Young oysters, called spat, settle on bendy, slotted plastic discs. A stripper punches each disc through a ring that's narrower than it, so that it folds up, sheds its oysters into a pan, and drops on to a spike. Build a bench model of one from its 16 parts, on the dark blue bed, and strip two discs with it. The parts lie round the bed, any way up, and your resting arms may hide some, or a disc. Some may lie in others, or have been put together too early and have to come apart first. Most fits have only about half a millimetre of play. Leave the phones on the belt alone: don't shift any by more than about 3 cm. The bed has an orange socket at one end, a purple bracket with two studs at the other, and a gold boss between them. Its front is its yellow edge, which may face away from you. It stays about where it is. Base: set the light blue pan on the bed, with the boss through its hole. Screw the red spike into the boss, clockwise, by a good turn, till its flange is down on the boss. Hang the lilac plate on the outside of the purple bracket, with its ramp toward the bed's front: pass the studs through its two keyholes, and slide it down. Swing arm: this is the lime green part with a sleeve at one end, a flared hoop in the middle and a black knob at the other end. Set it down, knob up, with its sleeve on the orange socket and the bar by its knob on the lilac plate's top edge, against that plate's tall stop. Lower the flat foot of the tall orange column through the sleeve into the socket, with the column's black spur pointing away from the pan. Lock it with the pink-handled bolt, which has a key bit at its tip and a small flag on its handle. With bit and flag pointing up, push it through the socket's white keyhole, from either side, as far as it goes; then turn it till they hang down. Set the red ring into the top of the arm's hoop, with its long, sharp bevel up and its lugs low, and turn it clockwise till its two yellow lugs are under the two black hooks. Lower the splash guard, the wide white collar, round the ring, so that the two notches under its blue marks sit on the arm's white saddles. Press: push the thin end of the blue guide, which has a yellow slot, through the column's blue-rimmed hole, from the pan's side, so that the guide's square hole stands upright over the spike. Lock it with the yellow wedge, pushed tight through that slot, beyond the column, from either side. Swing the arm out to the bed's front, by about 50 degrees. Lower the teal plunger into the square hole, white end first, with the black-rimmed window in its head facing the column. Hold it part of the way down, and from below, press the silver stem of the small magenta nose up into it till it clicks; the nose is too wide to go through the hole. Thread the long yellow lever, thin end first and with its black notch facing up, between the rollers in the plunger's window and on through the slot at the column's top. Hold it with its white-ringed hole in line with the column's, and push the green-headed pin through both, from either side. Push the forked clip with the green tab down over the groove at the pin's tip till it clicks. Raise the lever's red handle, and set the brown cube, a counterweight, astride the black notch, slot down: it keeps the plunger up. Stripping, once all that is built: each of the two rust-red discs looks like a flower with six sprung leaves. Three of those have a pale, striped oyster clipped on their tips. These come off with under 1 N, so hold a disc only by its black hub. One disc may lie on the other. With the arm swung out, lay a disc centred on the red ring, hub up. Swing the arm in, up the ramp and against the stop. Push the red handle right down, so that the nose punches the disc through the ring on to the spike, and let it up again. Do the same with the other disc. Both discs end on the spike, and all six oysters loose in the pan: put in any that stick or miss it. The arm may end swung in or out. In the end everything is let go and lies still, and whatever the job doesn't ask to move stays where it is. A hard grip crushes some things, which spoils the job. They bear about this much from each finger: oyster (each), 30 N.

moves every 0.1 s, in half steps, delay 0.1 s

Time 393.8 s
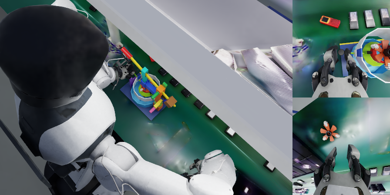C569 R562762246485598491463503593034e538631230 L484754387561562549562501422019e410668410

R503510462504522496500 L487500488500492500490e525500494
R500512453503522497500 L488498486501494499490
R503506476503514497500 L494500492
R504506481503512497500 L494500492500496500490e528488493
